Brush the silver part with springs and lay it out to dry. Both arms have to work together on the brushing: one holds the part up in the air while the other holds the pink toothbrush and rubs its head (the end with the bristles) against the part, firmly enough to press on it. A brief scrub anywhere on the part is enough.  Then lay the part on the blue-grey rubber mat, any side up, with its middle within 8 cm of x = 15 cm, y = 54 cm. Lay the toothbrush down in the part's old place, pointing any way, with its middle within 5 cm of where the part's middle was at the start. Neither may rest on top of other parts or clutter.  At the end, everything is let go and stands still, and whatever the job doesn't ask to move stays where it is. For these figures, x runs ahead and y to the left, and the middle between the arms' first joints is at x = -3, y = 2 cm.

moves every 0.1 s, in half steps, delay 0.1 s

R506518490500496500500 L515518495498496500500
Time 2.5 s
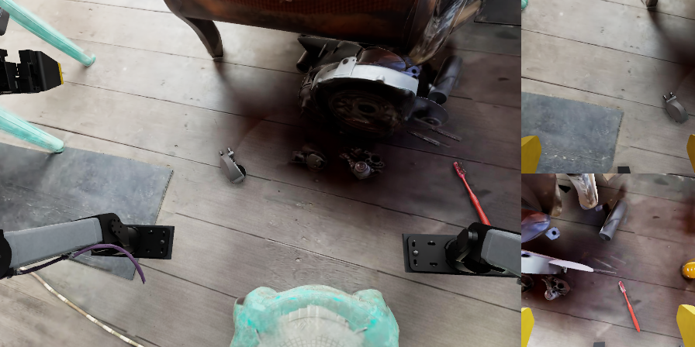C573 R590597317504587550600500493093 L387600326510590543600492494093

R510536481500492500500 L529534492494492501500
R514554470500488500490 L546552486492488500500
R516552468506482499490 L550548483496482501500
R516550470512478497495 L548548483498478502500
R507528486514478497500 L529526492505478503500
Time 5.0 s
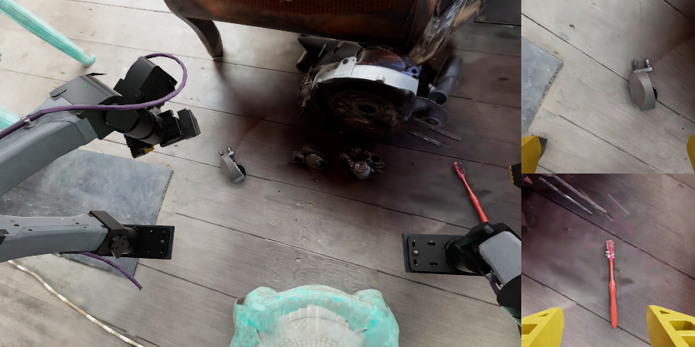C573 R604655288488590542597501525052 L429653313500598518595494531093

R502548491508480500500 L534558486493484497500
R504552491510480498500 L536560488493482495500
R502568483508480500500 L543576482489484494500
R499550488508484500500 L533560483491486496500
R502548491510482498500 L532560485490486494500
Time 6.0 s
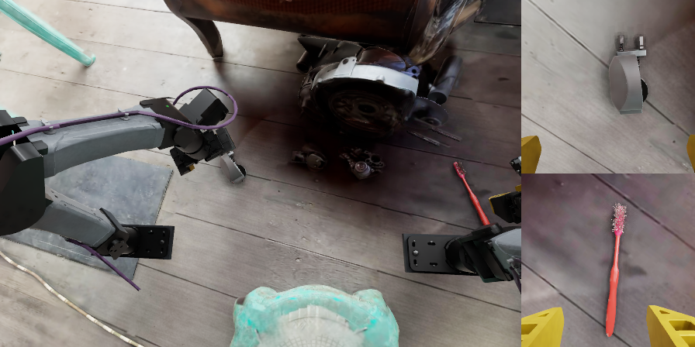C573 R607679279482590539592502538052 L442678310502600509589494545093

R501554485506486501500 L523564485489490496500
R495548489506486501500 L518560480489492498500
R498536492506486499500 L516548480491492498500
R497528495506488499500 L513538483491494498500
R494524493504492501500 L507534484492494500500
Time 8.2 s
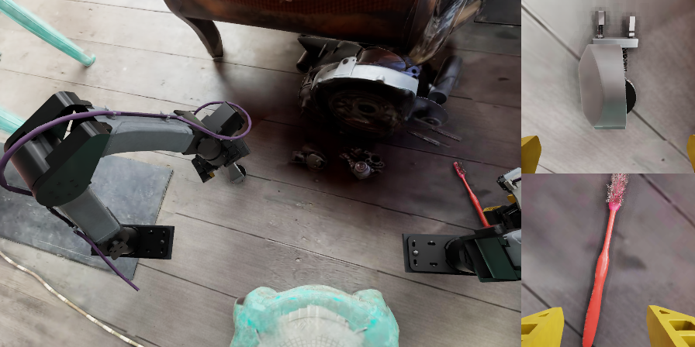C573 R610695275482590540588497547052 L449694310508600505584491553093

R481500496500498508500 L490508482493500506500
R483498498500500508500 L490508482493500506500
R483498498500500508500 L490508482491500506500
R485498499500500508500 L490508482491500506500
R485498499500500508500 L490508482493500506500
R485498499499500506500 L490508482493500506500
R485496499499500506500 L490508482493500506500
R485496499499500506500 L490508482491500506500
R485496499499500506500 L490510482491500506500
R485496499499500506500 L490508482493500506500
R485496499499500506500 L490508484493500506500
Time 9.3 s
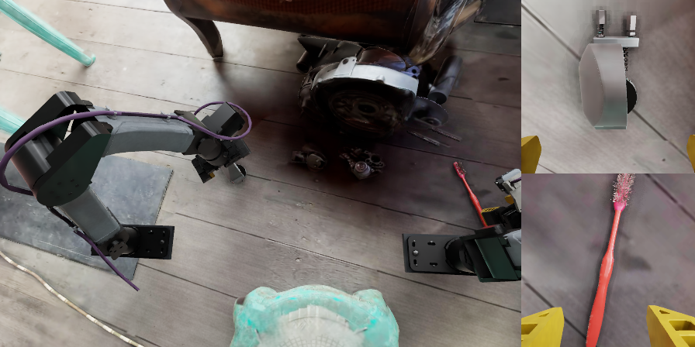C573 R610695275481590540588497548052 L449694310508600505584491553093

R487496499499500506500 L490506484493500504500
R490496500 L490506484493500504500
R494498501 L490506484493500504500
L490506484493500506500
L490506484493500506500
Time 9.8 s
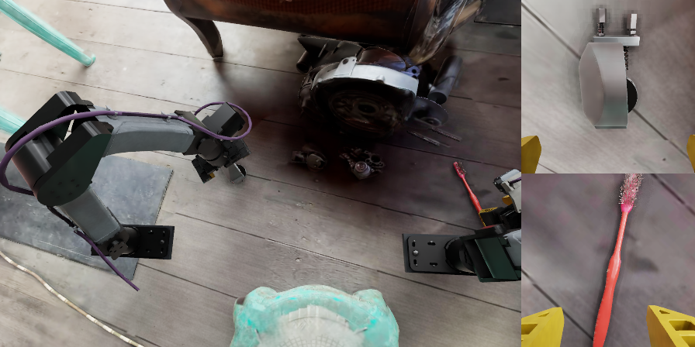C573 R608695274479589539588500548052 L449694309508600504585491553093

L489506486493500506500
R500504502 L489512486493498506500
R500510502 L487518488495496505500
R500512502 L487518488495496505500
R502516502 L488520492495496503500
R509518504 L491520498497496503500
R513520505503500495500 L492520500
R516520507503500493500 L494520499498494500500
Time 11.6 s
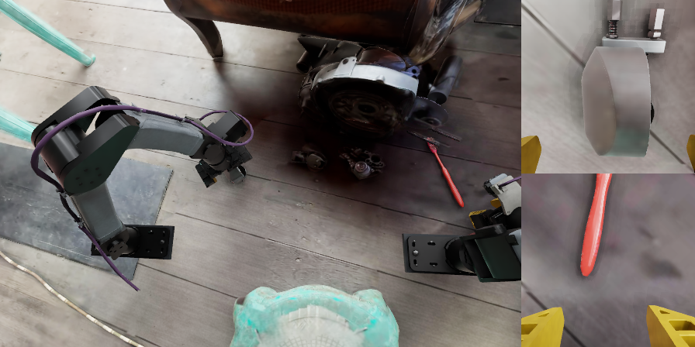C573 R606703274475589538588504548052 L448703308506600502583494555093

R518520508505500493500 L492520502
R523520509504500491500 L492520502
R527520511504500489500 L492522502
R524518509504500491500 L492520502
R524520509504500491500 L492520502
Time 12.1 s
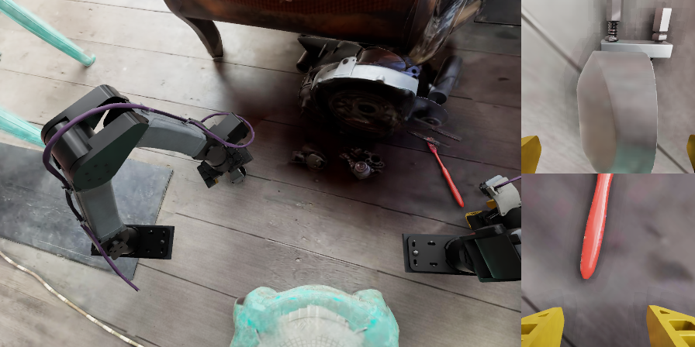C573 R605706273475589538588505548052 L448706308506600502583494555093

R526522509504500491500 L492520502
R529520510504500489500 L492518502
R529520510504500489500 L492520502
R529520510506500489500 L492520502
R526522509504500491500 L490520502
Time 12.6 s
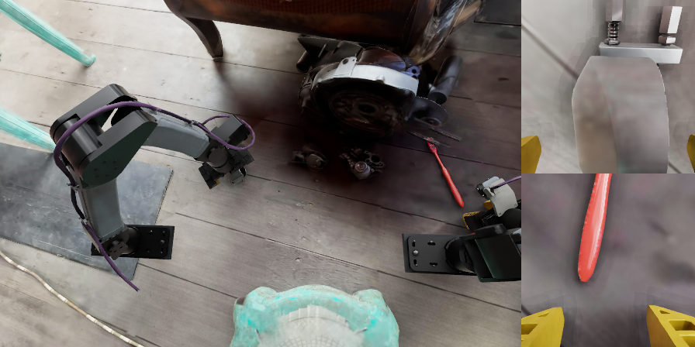C573 R605709273474589538588505548052 L448709308506600502583494555093

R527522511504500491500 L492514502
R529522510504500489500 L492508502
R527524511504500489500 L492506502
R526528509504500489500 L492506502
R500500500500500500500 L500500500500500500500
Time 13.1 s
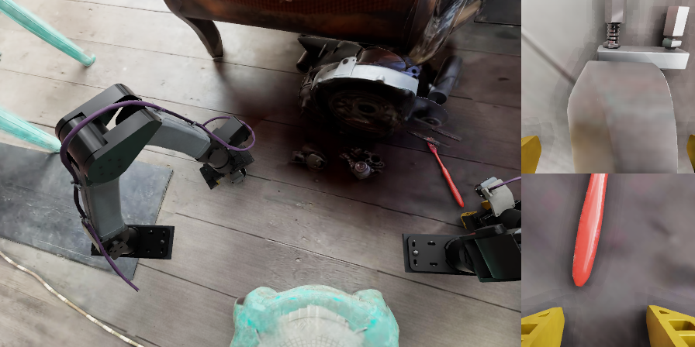C573 R605711274474588540588504547052 L448711308506600502583494555093

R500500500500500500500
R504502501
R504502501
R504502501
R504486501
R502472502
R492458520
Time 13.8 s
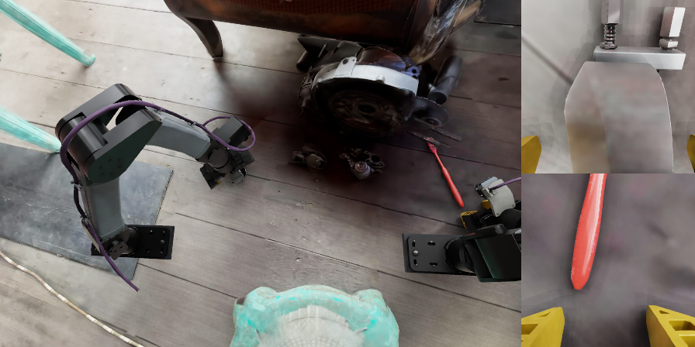C573 R605710274474587541588504547051 L449711309506600503583493555093

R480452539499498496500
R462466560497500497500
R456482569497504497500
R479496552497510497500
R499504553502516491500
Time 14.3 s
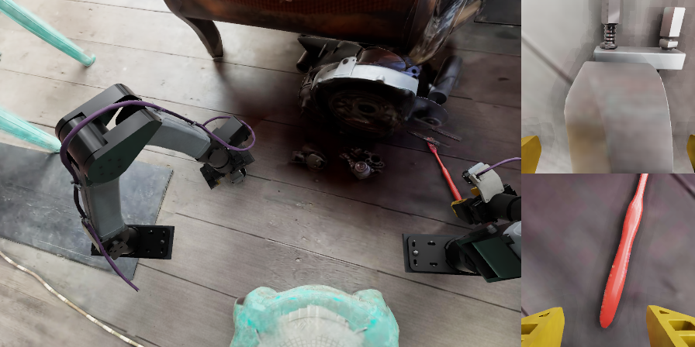C573 R595704281470588536584506554051 L449711309506600503583493555093

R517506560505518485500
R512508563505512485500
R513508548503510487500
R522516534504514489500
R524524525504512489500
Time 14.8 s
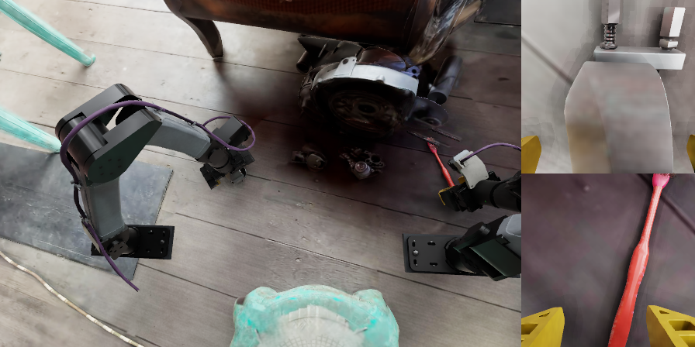C573 R591705289472589536585505552051 L449711309506600503583493555093

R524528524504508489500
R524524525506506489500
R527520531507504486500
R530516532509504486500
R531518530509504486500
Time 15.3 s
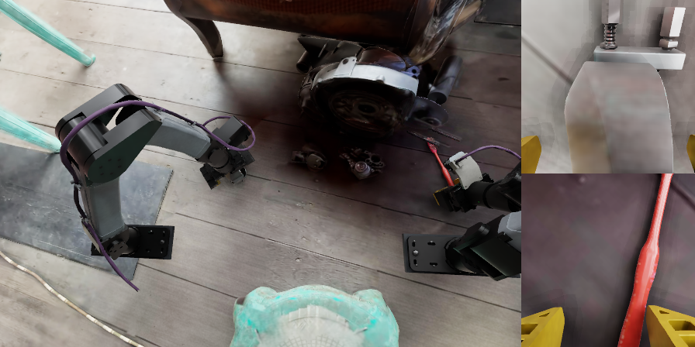C573 R590709289473589535587507550051 L448711309506600503583493555093

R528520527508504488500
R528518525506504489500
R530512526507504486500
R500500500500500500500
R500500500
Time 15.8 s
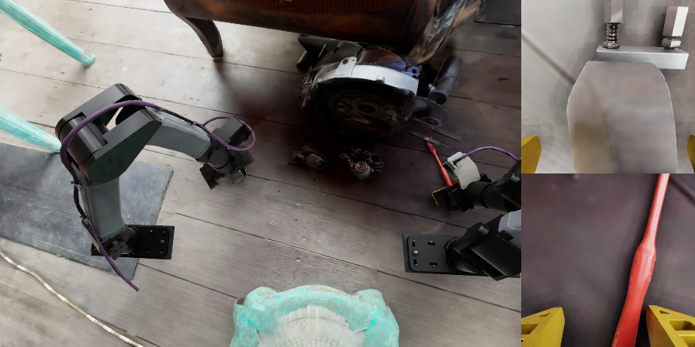C573 R590711289473589536587506549051 L448711308506600502583494555093

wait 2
R502502502500500500479 L500500500500500500460
R502504502500500500479 L500500500500500500460
R503504503502500498460 L500500500500500500460
R503504505502500498469 L500500500500500500460
R505504505502500498487 L500500500500500500460
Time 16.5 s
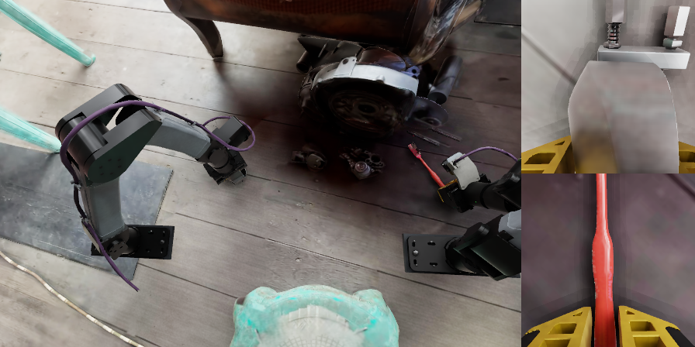C573 R590711289472589535587508549013 L448711308506600502583494555044

R507504505502500498488 L500500502500500500460
R508504507502500498488 L500500502500500500460
R506504507502500498488 L500500502500500500460
R505500505502494498490 L502494502
R505496503502490498490 L502490502
R504488501503476495490 L504474501
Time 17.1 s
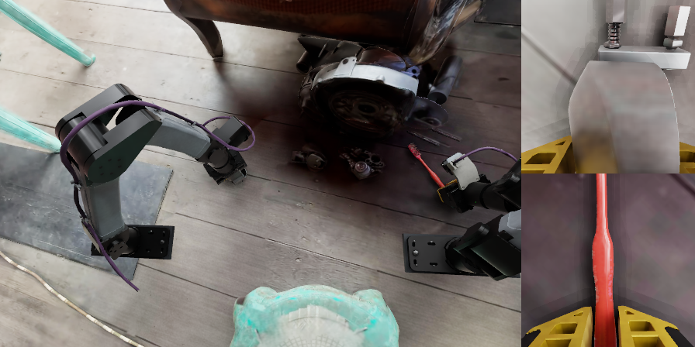C573 R589711288471589534586508550013 L448711308506600502583494555043

R507480503505464493490 L507458503
R512468510508452490490 L511438502
R512462510508446490490 L518418508
R504442501506444489490 L532402517507500492490
R495426495502444489490 L538398524508500490490
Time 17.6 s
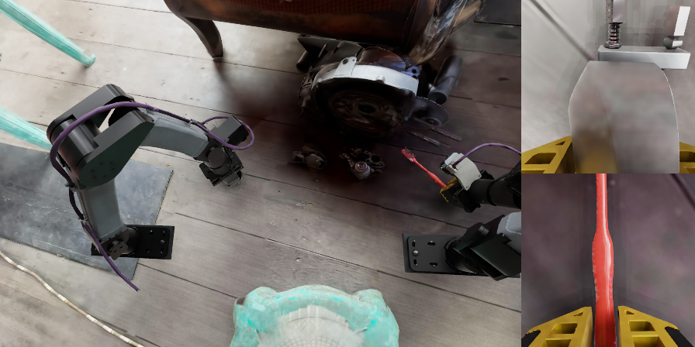C573 R589706288467589530573505568013 L446707306502600498583499556043

R484414491497452488490 L540406522508502492490
R476412491494462489490 L537416519508502492490
R469414488492470492490 L534422513507502494490
R461420488490480494490 L531422512507502494490
R455426491490486494490 L534420515507502492490
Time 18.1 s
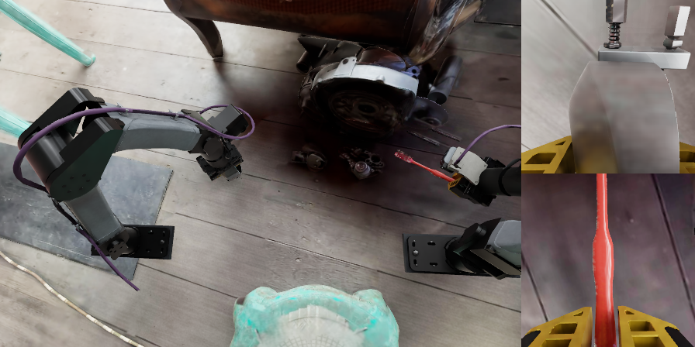C573 R586689288467591524553497585013 L448696307502600498583499555043

R450428495489492496490 L537416519508504492490
R471450496491502498490 L534430517510504490490
R467452501491508498490 L534430515510504490490
R458450505493510497490 L532428514508504492490
R446438514497508497490 L534420515508504492490
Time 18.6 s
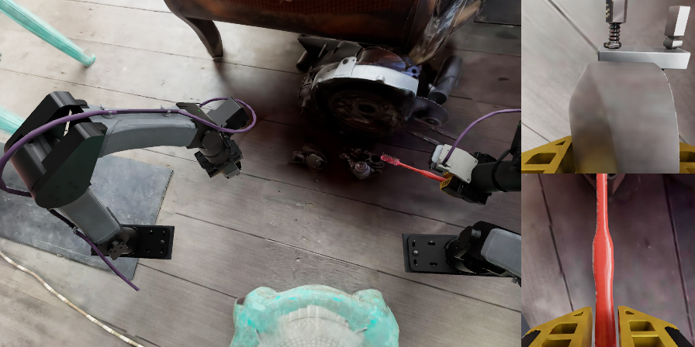C573 R575679286465592517545500589013 L449689307502600498584500554043

R467450517501510496490 L537428519510504490490
R465456516499516496490 L536426517510506490490
R452460515499518496490 L534424513510506490490
R435452520503518497490 L534418513508506492490
R459460527506520499490 L534426515510506490490
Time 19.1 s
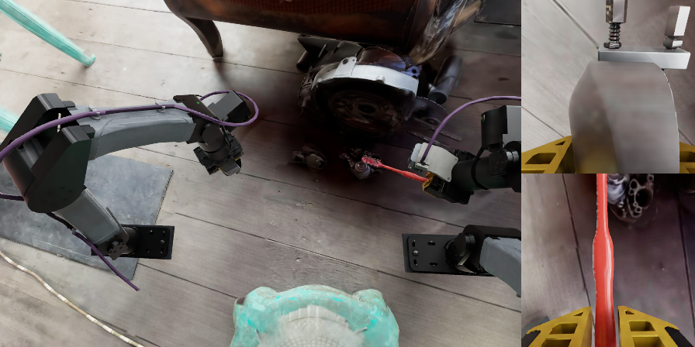C573 R563671284465593514543503590013 L451683308501600497584501553043

R457466530506528499490 L534426515510506490490
R447472530508530498490 L531428512510506490490
R423468531512526499490 L531422512510508490490
R446468543517528502490 L532428514510508490490
R442470554521534504490 L532430514510508490490
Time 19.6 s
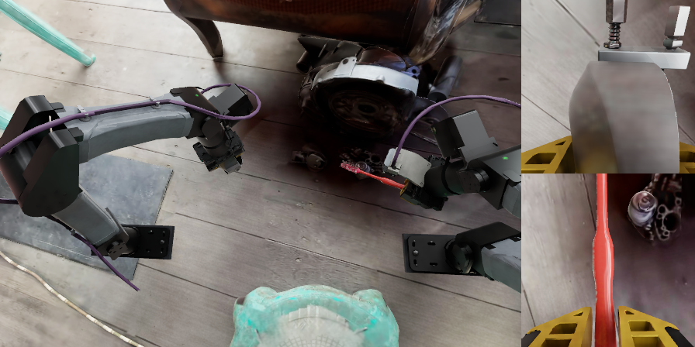C573 R551669280468594509546507589013 L453677308500600497585501552043

R429470560524536507490 L529434512510508490490
R405468560526532509490 L529434510510508490490
R426468563527530511490 L527438511510508490490
R420468567527534512490 L527440512512508487490
R408466565528536514490 L527442512512506487490
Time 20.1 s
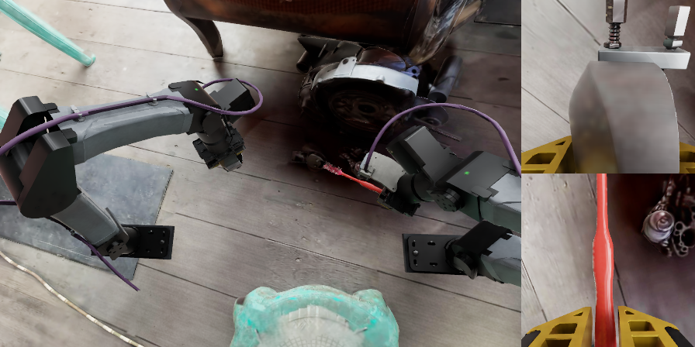C573 R541670279472595512554506584013 L454674308500600496586502552043

R388468559528534514490 L527442512512506487490
R407464559528530516490 L527446512512506487490
R405466560529534518490 L528446514512506487490
R397470553527536519490 L527448512512506487490
R379476547527538519490 L527448512512506487490
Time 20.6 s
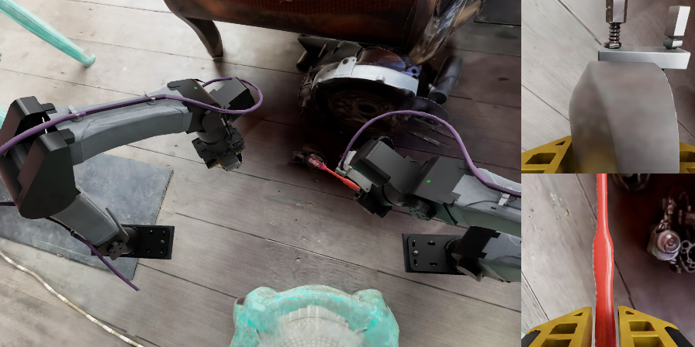C573 R529670280476595518563501577013 L454673308499600496586503551043

R400472546525532521490 L528450514512506487490
R401476544526538523490 L527450512512506487490
R396482537525542521490 L528450514513506487490
R381490528523544520490 L528452514513506487490
R376496521523548522490 L528450514513506487490
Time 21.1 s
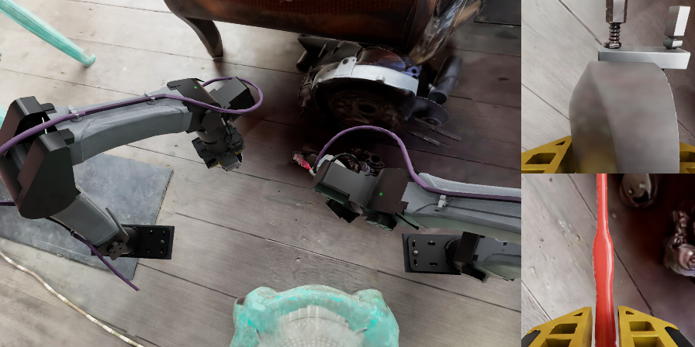C573 R516674279481595525573497568013 L454673308499600496586503551043

R379500518523554522490 L528450514513506487490
R394500519521552522490 L528452514513506487490
R395504515521554522490 L528450514513506487490
R396506512521554520490 L528452514513506487490
R404506509518550519490 L526452515513506487490
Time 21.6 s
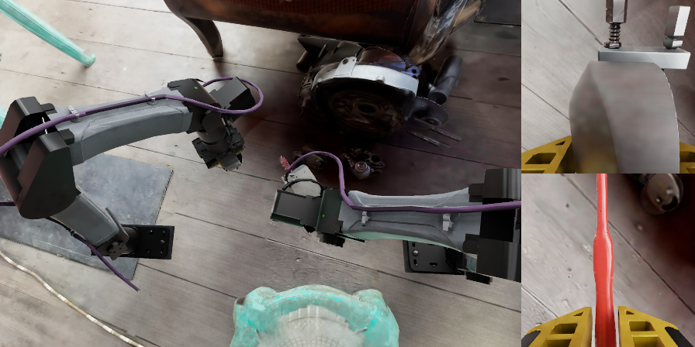C573 R500679276488594532587495549013 L454673308499600496586503551043

R405508504518548517490 L526450515513506487490
R413508505519550512490 L526450515513506487490
R415510502519546510490 L526452515512506487490
R413504503523544509490 L526452515512506487490
R413496507524540507490 L526452515512506487490
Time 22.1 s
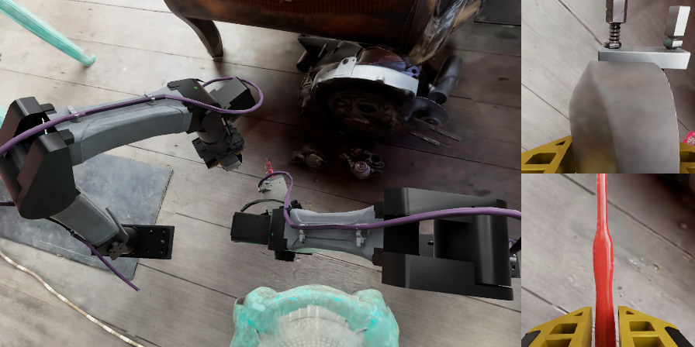C573 R482684273492592538596497527013 L454673308499600496586503551043

R414490511526538507490 L526452515512506487490
R439490513524530505490 L526452515512506487490
R456488516523524503490 L523456513512504487490
R465486520524520499490 L516472509508504492490
R459486519525516501490 L507490503
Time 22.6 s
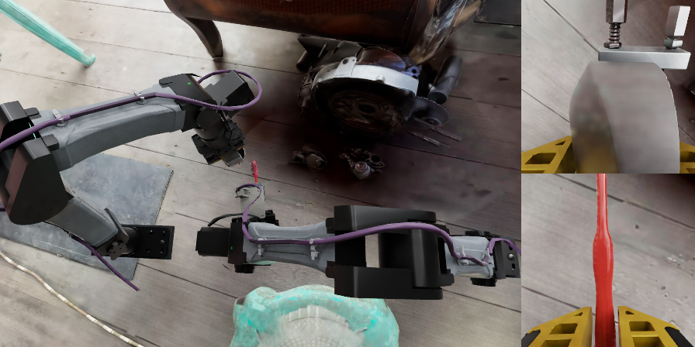C573 R469684271497590544599498511013 L457667310504600500587496549043

R461486517523514501490
R470488515523512501490
R475490516520510500490 L502502502
R481492518518508500490 L503502503
R481492518518506500490 L503504503
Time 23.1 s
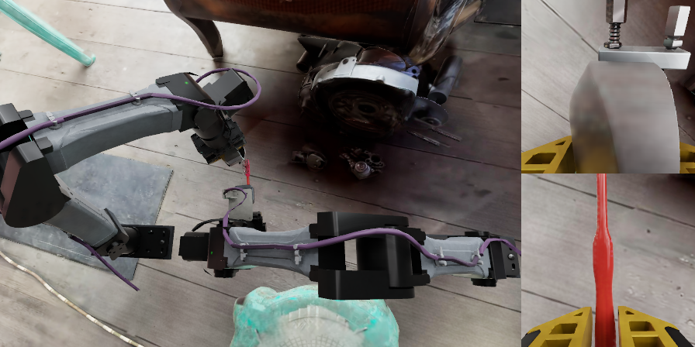C573 R463682272500588548600497505013 L457666309505600500587496549043

R479492517519506502490 L503504503
R475492516519506502490 L503502503
R472492514519506504490 L503502503
R481494514519504502490 L503504503
R487494515517504502490 L503502503
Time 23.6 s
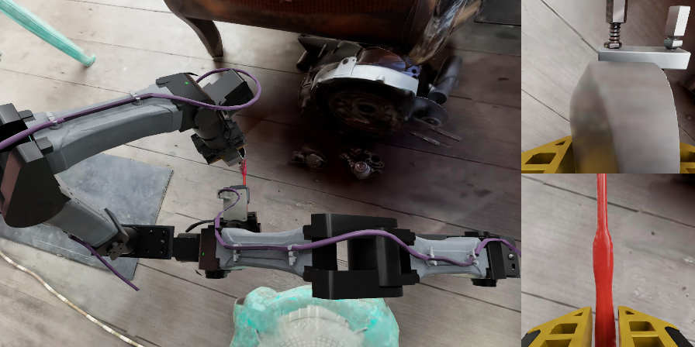C573 R460681272502587550600497502013 L457666309505600500587496549043

R489496515517504502490 L503502503
R487496515517504502490 L503502503
R487496515517502502490 L503502503
R487496515515502503490 L503504503
R487496515515502503490 L503502503
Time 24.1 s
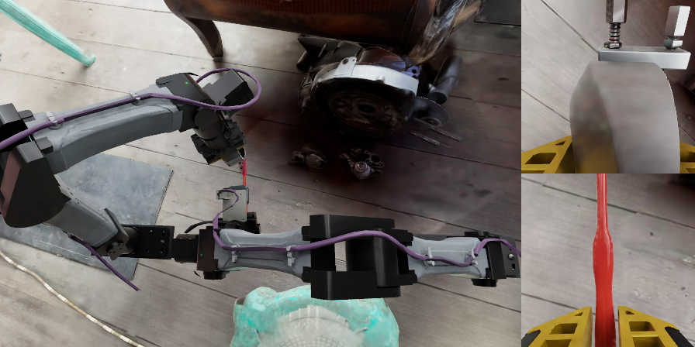C573 R460681272503586550600496502013 L457666309505600500587496549043

R487496513515502505490 L503502503
R487496515515502505490 L501504504
R487496515515502505490 L501504504
R487496515515502505490 L501504504
R487496515515502505490 L501504504
R487496513515502505490 L501504504
R487498513513502503490 L501504504
R486498509511500504490 L501504504
R488496509509500504490 L501504504
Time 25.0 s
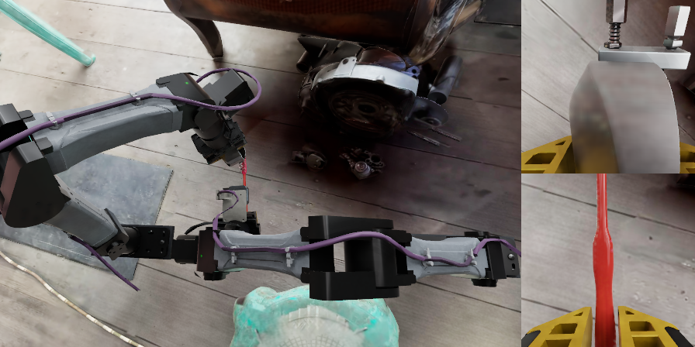C573 R460681273503585553600496501013 L458666309505600501587495549043

R490496508509500504490 L501504504
R489496506507500505490 L501504504
R489496506507500505490 L501504504
R489496506507500505490 L501504504
R489496506507500505490 L501504504
R489496506507500505490 L500502502
R489496506507500505490
R489496506507500505490
